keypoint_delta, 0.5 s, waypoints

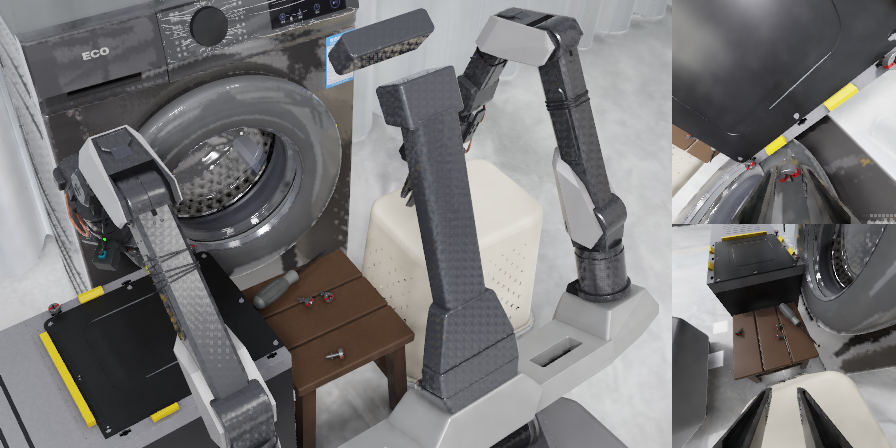R 139 1001 1174, -45 88 -13, -27 0 96, 19. L -359 991 1028, 5 90 44, -99 -1 15, 17. Camera 1467, 0 67 74, 100 0 0

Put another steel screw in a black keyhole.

L478532504513504490480503497
